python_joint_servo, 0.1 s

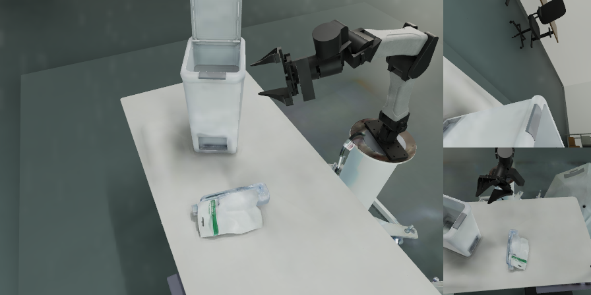R joints 16 109 119 -32 26 -57, 530 42 373, 92 -19 -33, 22 -44 87, 74. Camera 742 694 842, -11 -67 -73, -98 17 0
arm.servo_j([0.283, 1.896, 2.073, -0.559, 0.460, -0.996])
arm.gripper.move(0.074)

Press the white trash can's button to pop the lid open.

arm.servo_j([0.286, 1.890, 2.069, -0.544, 0.465, -0.976])
